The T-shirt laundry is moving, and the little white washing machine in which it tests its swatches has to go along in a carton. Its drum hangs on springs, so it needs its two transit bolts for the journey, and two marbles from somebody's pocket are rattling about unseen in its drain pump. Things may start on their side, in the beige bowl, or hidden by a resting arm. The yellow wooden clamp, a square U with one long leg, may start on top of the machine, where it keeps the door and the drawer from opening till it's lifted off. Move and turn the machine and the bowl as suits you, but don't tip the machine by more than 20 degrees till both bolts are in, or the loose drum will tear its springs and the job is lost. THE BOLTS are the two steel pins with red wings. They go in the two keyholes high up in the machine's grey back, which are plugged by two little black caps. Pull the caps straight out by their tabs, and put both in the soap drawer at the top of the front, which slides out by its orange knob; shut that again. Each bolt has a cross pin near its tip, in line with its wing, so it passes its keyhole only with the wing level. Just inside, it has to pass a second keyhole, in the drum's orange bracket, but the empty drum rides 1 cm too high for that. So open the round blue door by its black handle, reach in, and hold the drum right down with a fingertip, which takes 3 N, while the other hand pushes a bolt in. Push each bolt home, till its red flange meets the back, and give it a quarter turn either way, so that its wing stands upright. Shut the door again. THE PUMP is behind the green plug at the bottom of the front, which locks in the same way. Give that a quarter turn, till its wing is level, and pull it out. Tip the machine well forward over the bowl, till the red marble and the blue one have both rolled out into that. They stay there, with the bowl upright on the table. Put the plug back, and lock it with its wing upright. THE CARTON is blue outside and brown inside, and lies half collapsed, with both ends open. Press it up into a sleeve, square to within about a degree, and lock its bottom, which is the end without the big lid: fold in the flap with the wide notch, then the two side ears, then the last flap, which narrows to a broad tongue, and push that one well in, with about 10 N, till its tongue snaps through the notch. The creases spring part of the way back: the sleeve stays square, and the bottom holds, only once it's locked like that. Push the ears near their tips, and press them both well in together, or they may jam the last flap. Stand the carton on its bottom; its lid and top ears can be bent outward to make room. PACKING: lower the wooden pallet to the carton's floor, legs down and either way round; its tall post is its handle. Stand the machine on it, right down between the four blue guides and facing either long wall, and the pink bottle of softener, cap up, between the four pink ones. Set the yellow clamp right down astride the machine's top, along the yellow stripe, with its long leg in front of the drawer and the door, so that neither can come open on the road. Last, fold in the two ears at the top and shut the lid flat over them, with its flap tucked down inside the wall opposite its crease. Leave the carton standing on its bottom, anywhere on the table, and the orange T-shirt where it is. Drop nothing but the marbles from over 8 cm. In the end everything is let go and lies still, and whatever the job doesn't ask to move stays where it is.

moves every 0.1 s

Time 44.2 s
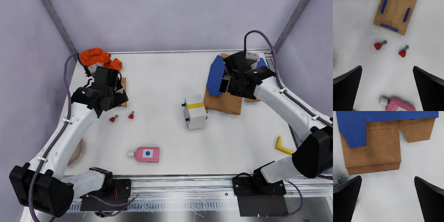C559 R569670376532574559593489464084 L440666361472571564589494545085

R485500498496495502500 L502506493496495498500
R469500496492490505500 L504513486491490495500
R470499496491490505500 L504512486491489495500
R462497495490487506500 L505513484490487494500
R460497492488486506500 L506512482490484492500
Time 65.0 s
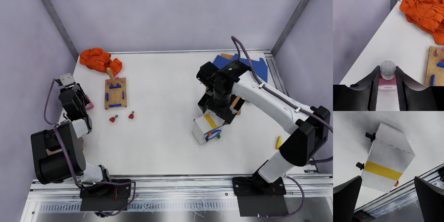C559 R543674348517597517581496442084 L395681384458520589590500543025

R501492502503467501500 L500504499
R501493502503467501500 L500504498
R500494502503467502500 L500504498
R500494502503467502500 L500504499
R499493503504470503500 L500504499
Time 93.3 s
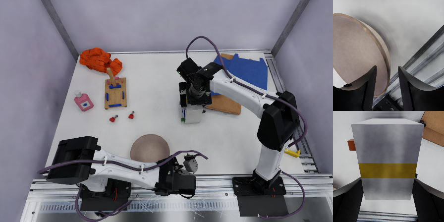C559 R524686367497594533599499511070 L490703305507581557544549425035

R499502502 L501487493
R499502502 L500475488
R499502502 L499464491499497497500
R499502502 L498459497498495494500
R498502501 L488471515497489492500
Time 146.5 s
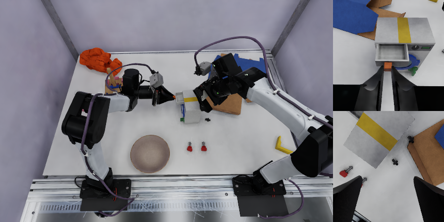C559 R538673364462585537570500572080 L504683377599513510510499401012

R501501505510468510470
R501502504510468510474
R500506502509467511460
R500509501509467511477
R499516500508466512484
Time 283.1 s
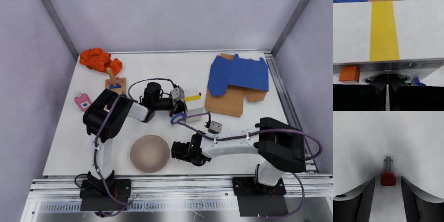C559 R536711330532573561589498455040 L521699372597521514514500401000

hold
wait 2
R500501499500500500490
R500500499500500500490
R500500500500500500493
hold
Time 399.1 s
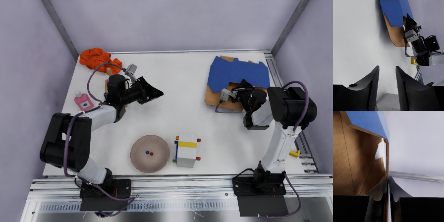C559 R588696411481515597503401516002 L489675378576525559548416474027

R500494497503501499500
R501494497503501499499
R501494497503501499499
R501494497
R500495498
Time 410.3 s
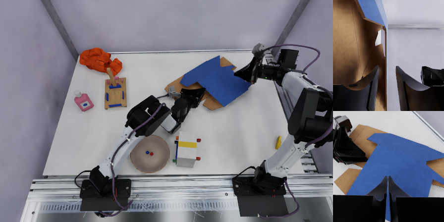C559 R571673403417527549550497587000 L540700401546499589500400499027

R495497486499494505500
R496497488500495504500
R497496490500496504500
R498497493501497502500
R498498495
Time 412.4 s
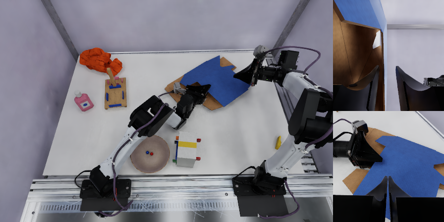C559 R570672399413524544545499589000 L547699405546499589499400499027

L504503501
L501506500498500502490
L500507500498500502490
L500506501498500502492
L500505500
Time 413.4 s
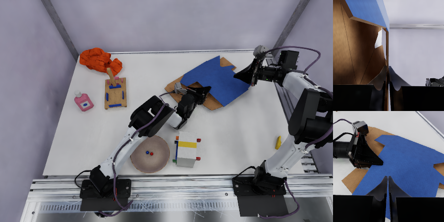C559 R570672399414524544545499589000 L548701406546501589501400500003

hold
hold
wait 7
L501490495500506500498
L501479490500511500498
L488476484501519500498
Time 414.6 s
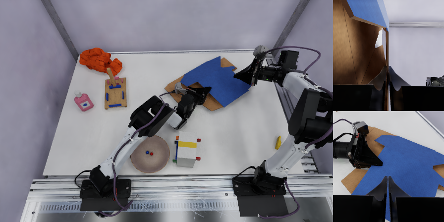C559 R570672399414524544545499589000 L548701404549501587501400501003

L477472478502526499498
L464473484502524498498
L459476491502520498498
L462478493502516498498
L463479488503519498498
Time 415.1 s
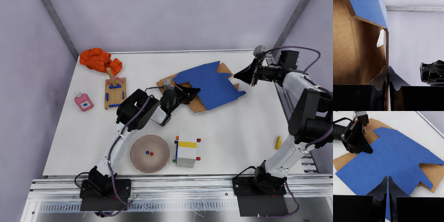C559 R570672399414524544545499589000 L533700402566504575503400504003

L462479484503523498498
L469479483504521498498
L468479480504524498498
L468479477504526498498
L474479477504524498498
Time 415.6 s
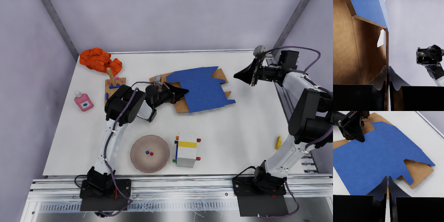C559 R570672399414524544545499589000 L519700400581504559502400504003

L471479477504524498498
L469479477504524498498
R499502506503500500500 L472479473504525498498
R498504512507501499500 L475480473504524498498
R496513513508501499500 L484484480504517498498
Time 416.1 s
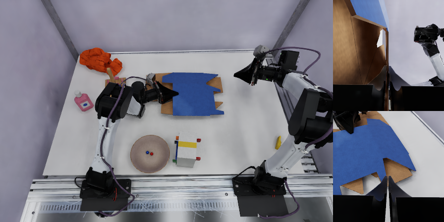C559 R570672401414523546546494589000 L508700395592502540501400504003

R493522513506501499500 L493487487505511499498
R491530512 L498495493504506499498
R489536512 L499502496504504499498
R487539510 L498504498504503499498
R488536509 L498504498504502499498
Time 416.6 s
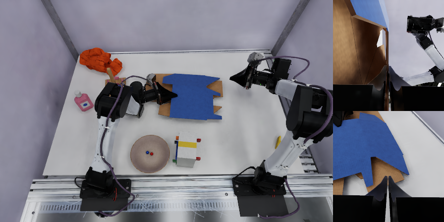C559 R568682403414521547546490588000 L507700393594501535500400501003

R490527507 L498502497502502500498
R492522504497501501500 L498500498
R492519502496500501500 L498500498
R493520500494500502500 L498500498
R492522498493500502500 L498500498
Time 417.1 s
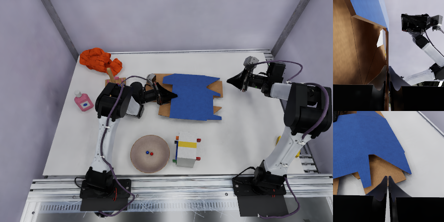C559 R567688404415521547547491588000 L507701393594500534500400501003

R492522497493500501500 L498500498
R492521497493500501500 L498500499
R492519498494500501500 L498500500
R493520497493500501500
R493519497493500501500
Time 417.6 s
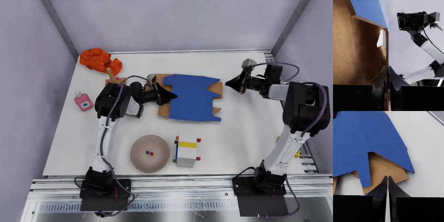C559 R566692404415522547547494588000 L507701393595500533500400500003

R494516498494500501500
R494514498495500501500
R494512498496499501500
R494512498496499501500
R494511498496499501500
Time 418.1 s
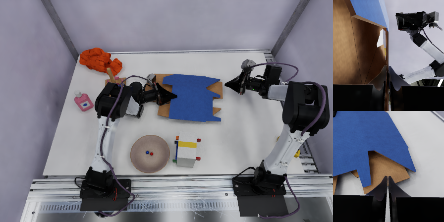C559 R566693404415523547547496588000 L507701393595501533500400500003

R494511498496499501500
R495509498496500501500
R497505499
hold
hold
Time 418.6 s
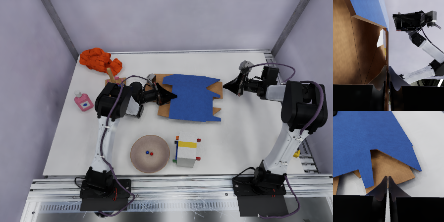C559 R564696403414524545547500588000 L507701393595501533500400500003

hold
R498506505504499499500
R494512510507498498500
R491521510505497499500
R489524509503497499500
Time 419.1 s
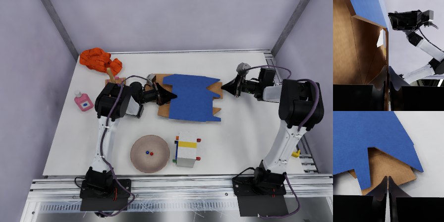C559 R562701404413524544545499589000 L507701393595501533500400500003

R493515507503498499500
R497509507504499499500
R499506507504500499500
R500504506503500499500
R500507505
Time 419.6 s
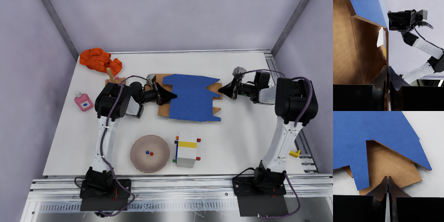C559 R560707405413524543544498590000 L507701393594501533501400500003

R500508504
R500507504
R500508503
R500507502
R500509501500500500500
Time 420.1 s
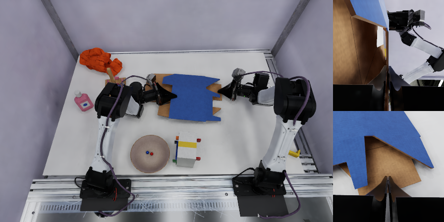C559 R560709405413523543544497590000 L507701393594501533501400500003

R500511500
R500511499
R500511498497500500500
R501511498496501499500
R501511498496501499500
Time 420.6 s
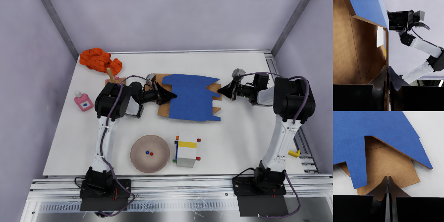C559 R560709406412521543543495590000 L506701393594501533501400500003

R501511498496501499500
R501511498496501499500
R501511498496501499500
R501511498495501499500
R500510497496501500500
R500508497496501500500 L501500498
R501508498497501499500 L501500498
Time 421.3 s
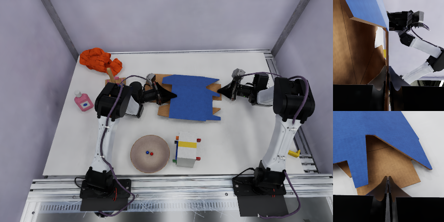C559 R560709406412521543543495590000 L506701393594501534501400499003

R501508497496501499500 L501500498
R501508497496501499500 L500500498
R501507498497501499500 L501500498
R501507498497501499500 L500500498
R501507498497501499500 L500500498
R501507498497501499500
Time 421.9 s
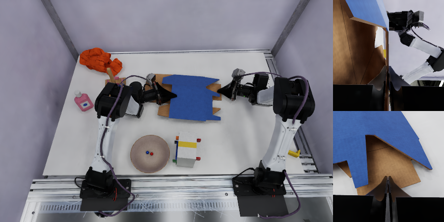C559 R560709406412521543543496590000 L506701393594500534501400499003

R501507498497501499500 L500500498
R501507497 L500500498
R501507498
R501507498 L501495503495501500498
R501507498 L501489508491501502498
R501507498 L502480516491501502498
R501508497 L503472522491501502498
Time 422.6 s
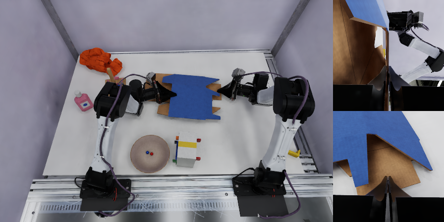C559 R560709406412521542542495590000 L506699395595502532501400502003

R501509497497501499500 L504468529493499501498
R501509497497502499500 L504468533494498501498
R501509497496502499500 L504473537495497501498
R501509496496502499500 L504477540494496501498
R501509496496502499500 L504485543494496501498
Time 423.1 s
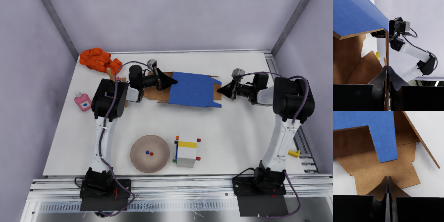C559 R560709406412521542542495590000 L507687406595501530501400501003

R501508496496502500500 L504493545495496501498
R501508496496502500500 L504501544496497501498
R501508496496501500500 L504506541498497500498
R501507496497501500500 L502507530498496500498
R501507496497501500500 L501505520499496500498
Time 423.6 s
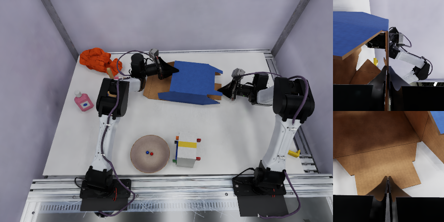C559 R560709406412521543543495590000 L509684419596499529499400500003

R500507496496501500500 L500506512499495501498
R501507496496501500500 L500506511499495501498
R501507495496501500500 L500506510499495501498
R501507495496501500500 L500506510500495501498
R505500495496501500500 L500506511499495501498
R509494494496501500500 L500506511499495501498
R515480494496501499500 L499506510499495501498
R519467494495501498500 L499506509500495501498
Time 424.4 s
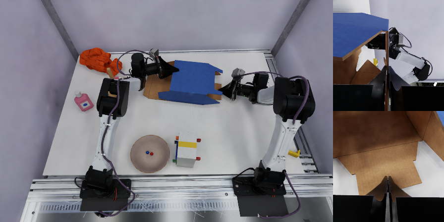C559 R561709405413524542543497590000 L509683420596499529499400500003

R522455495496501498500 L499506508500495501498
R521442500499500496500 L500506506500496501498
R516428506504499495500 L500506502
R509430510509497496500 L500506498
R507427510511497497500 L500506497
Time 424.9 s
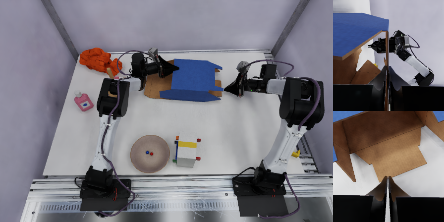C559 R567702403416536540546508589000 L509683422594499534499400500003

R505440507511497498500 L500506497
R505441508510497498500 L500506497
R505437510512497498500 L500506497
R506433512514497498500 L500505497
R505432512515497499500 L500505497
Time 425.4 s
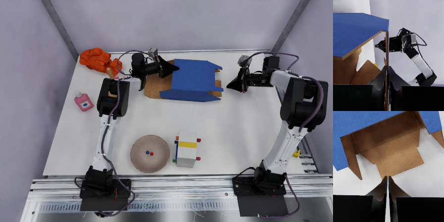C559 R568695403417542537545511589000 L509684422594499534499400499003

R504436511515498499500 L500505497
R503441510515498500500 L500505497
R503443510515498500500 L500505497
R503442512516498500500 L500505498
R503441513517498500500 L500505498
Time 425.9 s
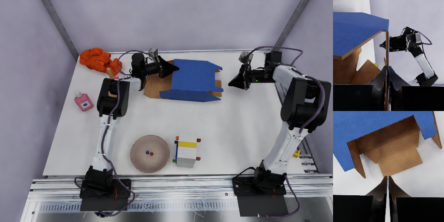C559 R569691403418545535545512589000 L509684422594499533499400499003

R503441513518498500500 L500504499
R502444512517498501500 L500504499
R501446512518498502500 L500504500
R501447513518498502500 L500503500
R501449513519498502500 L500503501
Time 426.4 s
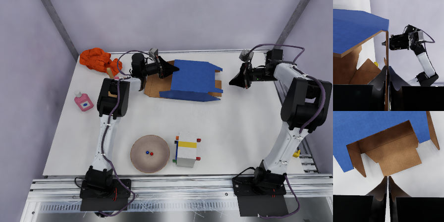C559 R570690403419547535545512589000 L509684421595499532500400499003

R501449513519498502500 L500503501
R501449514519498502500 L499503501
R501451514518498502500 L499503501
R500459511516498502500 L500503501
R498474506510498503500 L500503501
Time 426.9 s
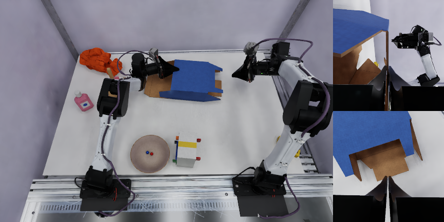C559 R571678406419541541544499590000 L509684421595499532500400499003

R497491501504498503500 L500503501
R497503500 L499503501
R499508499 L500503501
R500509499 L500503501
R500509499 L500503501
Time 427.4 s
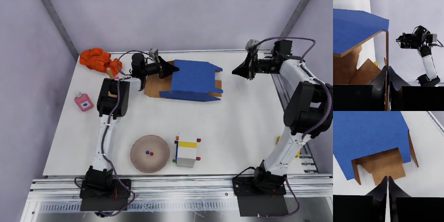C559 R570675407417538541543496590000 L509684421595499532500400499003

R500509499497501500500 L499503501
R501509499 L499503501
R500509499 L500502501
R500509499497501500500 L500503501
R500508498 L500503501
R500506498 L500503501
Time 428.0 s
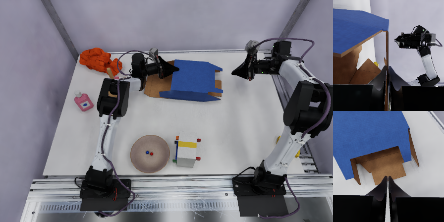C559 R570676407417538541543497590000 L509684421595499532500400499003

R500503499 L500503501
L500503501
L499502501
L499503501
L500505503
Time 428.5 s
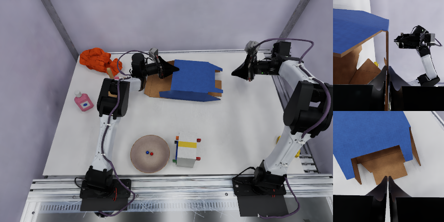C559 R570677406417538541543498590000 L509684421595499532500400499003

L500507505
L501508509498500500498
L502508513497500501498
L502509515496499501498
L501508514496498501498
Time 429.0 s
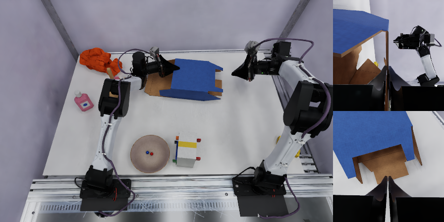C559 R570677406417539541544498590000 L510684423595499531499400499003

L500507514497498501498
L500506514498498501498
L500505515499498500498
L499505512
L498505510499497500498
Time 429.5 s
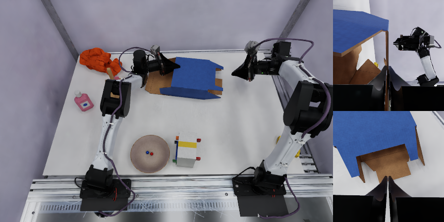C559 R570677406417539541544498590000 L511684425595499530499400499003

L498505508499497501498
L498505508499497501498
L498505507499497501498
L498505508499497501498
L498505508499497501498
L498505507499497501498
L498505507499497501498
L498505507499497501498
L498505507499497501498
L498505507499497501498
L498505507499497501498
L499502505499498500498
L499499502500499500498
R500501506505500500500 L498495495503499499498
R499502513509500501500 L498490488506499499498
R497508512509501502500 L496490480506498499498
R495515507506501504500 L495488477506497499498
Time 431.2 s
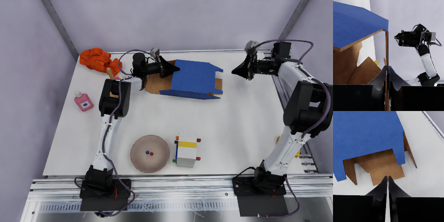C559 R570678409418536544545492589000 L510686421596499529499400499003

R493519502504500505500 L495488476504497499498
R492517501504500505500 L495481478503496499498
R491516501504499506500 L497464489504497497498
R489516500503498506500 L499446500508498495498
R488516500503498507500 L501442506508499494498
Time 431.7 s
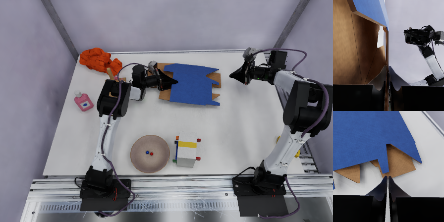C559 R570685410418532548547491588000 L508699413594506533504400506003

R487517499503497507500 L501444505508500494498
R487517498503497507500 L502444504508501494498
R487516498503497507500 L501444504508501494498
R486517496503497506500 L502444504508501494498
R486518494502497506500 L501444504508501494498
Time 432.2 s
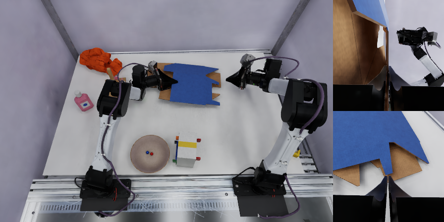C559 R567692410416526548548492588000 L508698413594506534504400507003

R487519492500497506500 L502445503508501494498
R488519491499497505500 L501448503508501495498
R489516493499497504500 L501457502508501496498
R489513494500497503500 L501472501507501497498
R487516497501497502500 L501488501504501498498
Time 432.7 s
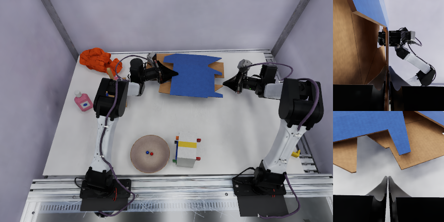C559 R565698409415524547547493588000 L508684415594499535500400499003

R485521498502497502500
R486527495499498502500 L500507499
R488528493497498502500 L500509499
R492520493497499502500 L500509500
R495515496 L500509500
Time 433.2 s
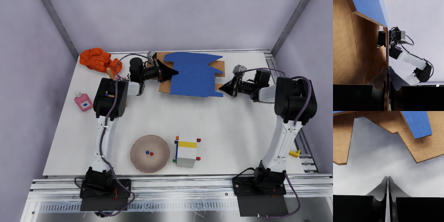C559 R562706408414523546546495589000 L508683414594498534499400498003

R496513496 L500508500
R496514495 L500508500
R496516494497499501500 L500508501
R496515494497499501500 L500508501
R496515494497499501500 L500508501
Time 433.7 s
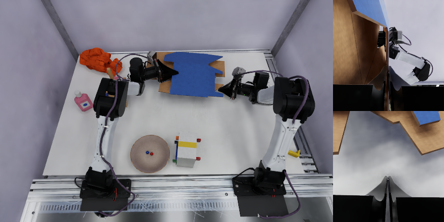C559 R561710408414523546546496589000 L508683414594498534499400498003

R496514494 L500507500
R496513494497499500500 L500505500
R496513494496500500500
R497513493496500500500
R497513493496500500500
R497513493496500500500
R496513493496500500500
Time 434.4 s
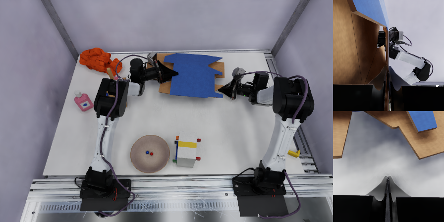C559 R561710408414522546546494589000 L508684414594499534499400499003

R497513493495500500500
R497512493495500500500
R498512493494500500500
R498512493494500500500
R498512493494500500500
R498511493495500500500
R498511494495500500500
R498511494495500500500
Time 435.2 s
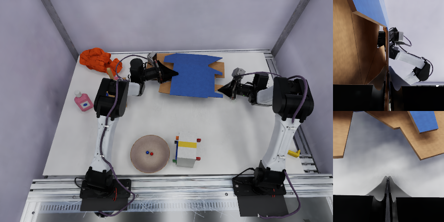C559 R561710408414521546545493589000 L508684414594499534499400499003

R498511494495500500500
R498511494495500500500
R498511494495500500500
R498511494495501500500
R498511494494501500500
R498511494494501500500
R498511494494500500500
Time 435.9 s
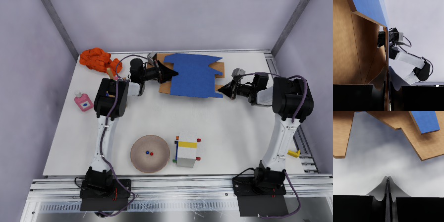C559 R561710408413521546545492589000 L508684414594499534499400499003

R499511494494500500500
R499504496496500500500
R500498498498500500500
R505498493497498500500
R510498488497496499500
R521496485494497500500
R531494483490500501500
R530485486490503502500 L500500498
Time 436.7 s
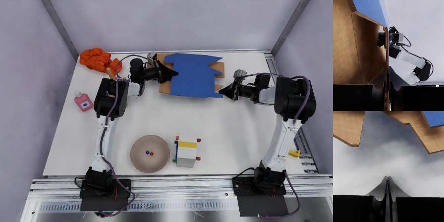C559 R563710404411522540541496591000 L508684414594499534499400499003

R525475491492504501500 L500501496
R515464496497504499500 L498500482505500499498
R507454499502504498500 L496499468510500498498
R507454505508503497500 L495502458510500498498
R507454511512502498500 L496492457511500497498
